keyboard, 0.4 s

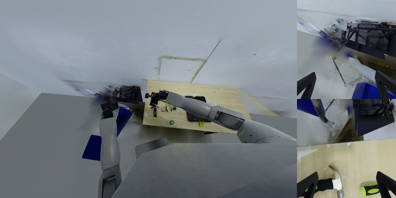R 28 763 387, -43 87 22, 20 -15 97, 89. L -361 725 337, -31 63 71, 95 16 27, 89. Base. Head -15 62. Camera 911, 0 88 47, 100 0 0

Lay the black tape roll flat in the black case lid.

R> d69 f39 s28 k6 q5 l9 L> x1
